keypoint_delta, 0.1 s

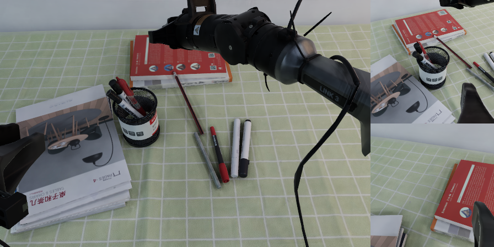R -40 357 513, -50 47 73, 87 21 45, 11. L -174 252 181, 37 42 83, 91 0 -40, 26. Camera 558, -2 78 62, 100 3 0

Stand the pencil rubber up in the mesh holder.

R505520510490524476524534491 L500500500504500498496500502
